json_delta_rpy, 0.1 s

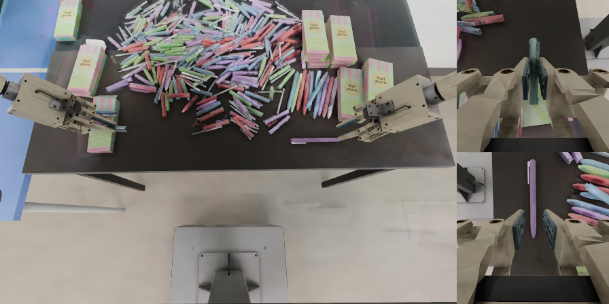R 510 -297 73, 0 37 -93, 100 0 0, 23. L 530 315 65, -4 -55 -83, -100 5 2, 10. Base. Head 0 74. Camera 305 0 592, 28 0 -96, -1 -100 0

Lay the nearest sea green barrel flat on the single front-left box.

{"right": {"position": {"x": 0.2, "y": 0.3, "z": 0.0}, "grip": 0.32}, "left": {"position": {"x": -2.6, "y": 13.4, "z": 0.3}, "rotation": {"roll": 0.6, "pitch": -0.3, "yaw": 0.5}, "grip": 0.00}}
